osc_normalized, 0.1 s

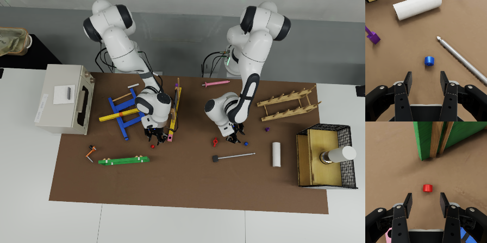R 610 -135 58, 47 -19 -86, -39 -92 0, 51. L 568 366 46, 31 62 -72, 87 -48 -4, 51. Camera 875 42 1449, -27 -1 -96, -4 100 0

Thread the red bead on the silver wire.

[0.000, 0.000, 0.000, 0.000, 0.000, 0.000, -0.16, -0.001, 0.000, 0.002, 0.000, 0.000, 0.000, -0.17]
